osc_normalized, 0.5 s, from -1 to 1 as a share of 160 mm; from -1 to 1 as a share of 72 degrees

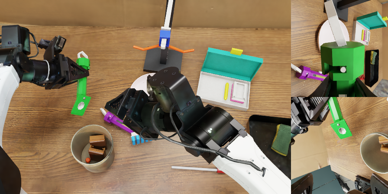R 244 53 301, 28 77 -57, -20 -53 -82, 65. L 397 169 221, 31 -73 -61, -5 -65 76, 24. Camera -2 -2 867, 46 -1 -89, 1 -100 1

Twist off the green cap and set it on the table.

[0.021, 0.026, 0.007, 0.024, 0.027, -0.019, -0.39, -0.196, 0.056, 0.145, 0.211, -0.474, -0.152, 1.00]
